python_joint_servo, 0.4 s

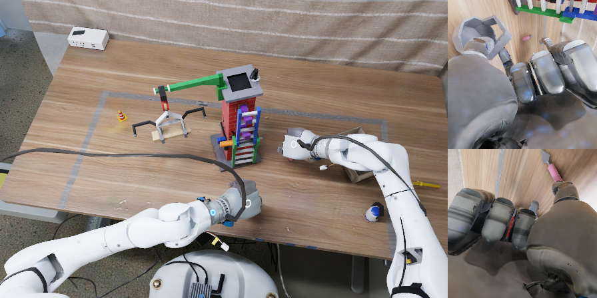R joints -16 -54 -37 -87 -89 59 -6, 597 -222 100, 52 -20 -83, -37 -93 -1, 32, tips -50 -142 234, -48 -182 234, -20 -143 134, 1 -143 131, 21 -149 124. L joints 35 41 55 -136 85 -14 -44, 405 -73 134, 59 16 -79, 52 -83 22, 10, tips -61 155 216, -61 174 217, -32 149 122, -11 151 120, 9 156 112. Camera 32 -62 1116, 47 6 -88, 12 -99 0
right.servo_j([-0.283, -0.937, -0.637, -1.516, -1.554, 1.027, -0.108])
right.gripper.move(0.032)
right.move_thumb(-0.050, -0.142, 0.234)
right.move_index(-0.048, -0.182, 0.234)
right.move_middle(-0.020, -0.143, 0.134)
right.move_ring(0.001, -0.143, 0.131)
right.move_little(0.021, -0.149, 0.124)
left.servo_j([0.610, 0.711, 0.951, -2.371, 1.485, -0.251, -0.762])
left.gripper.move(0.010)
left.move_thumb(-0.061, 0.155, 0.216)
left.move_index(-0.061, 0.174, 0.217)
left.move_middle(-0.032, 0.149, 0.122)
left.move_ring(-0.011, 0.151, 0.120)
left.move_little(0.009, 0.156, 0.112)

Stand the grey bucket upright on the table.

right.gripper.move(0.031)
right.move_index(-0.048, -0.183, 0.234)
right.move_middle(-0.020, -0.142, 0.135)
left.servo_j([0.558, 0.584, 1.099, -2.338, 1.689, -0.321, -0.900])
left.gripper.move(0.000)
